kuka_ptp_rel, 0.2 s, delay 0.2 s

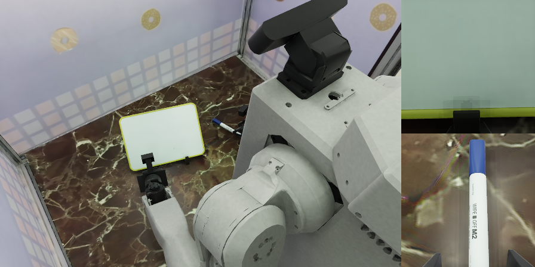R joints 30 -20 3 119 -11 -38 7, 414 -223 45, 72 23 -65, 30 -95 -1, 41. L joints -22 13 -7 -110 2 33 11, 466 172 14, 75 -27 -61, -33 -94 0, 13. Camera -86 367 1030, 47 -37 -80, -59 -81 2

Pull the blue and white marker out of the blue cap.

R: PTP_REL {A1 0.13, A2 -0.07, A3 -0.07, A4 0.08, A5 -0.06, A6 0.19, A7 0.10}
R: GRIP(41.6)
L: GRIP(0.0)
